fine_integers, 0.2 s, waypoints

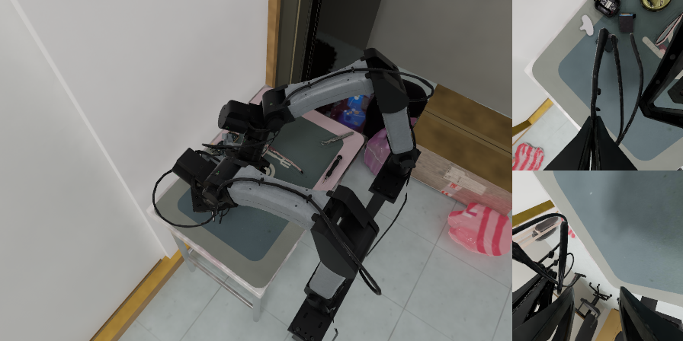R 323 133 116, -4 68 -74, -51 -65 -57, 46. L 351 203 126, 34 -17 -93, -71 -70 -13, 5. Camera 26 499 970, 28 -43 -86, -83 -55 0
32295,13303,11607,-23373,6220,2912,4639,35055,20341,12574,28120,-12177,5984,497

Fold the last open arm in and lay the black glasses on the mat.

33099,12896,11408,-23345,6196,2989,4682,34982,20199,12532,27979,-12281,5938,0
